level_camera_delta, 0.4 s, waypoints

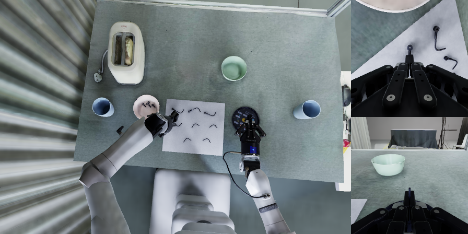R 318 989 149, 8 17 98, 100 0 -8, 4. L -10 1027 127, 31 94 14, 59 -31 74, 4. Camera 1049, 0 99 15, 100 0 0

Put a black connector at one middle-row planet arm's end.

R500500500500500500496 L499499501500500500515
